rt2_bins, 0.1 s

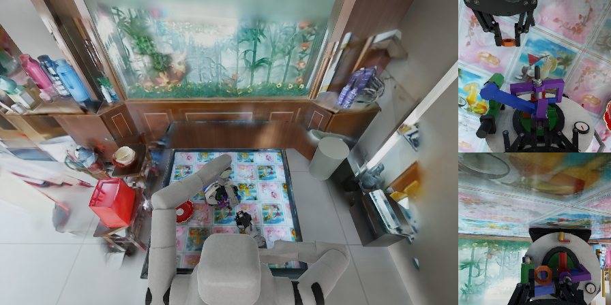R 413 -50 96, 81 33 -49, -40 92 -5, 24. L 499 44 174, 0 -2 -100, -44 90 -1, 9. Camera -72 14 1237, 64 0 -77, 2 -100 1

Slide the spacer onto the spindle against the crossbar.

0 129 136 133 133 118 131 255 128 128 128 128 128 128 255
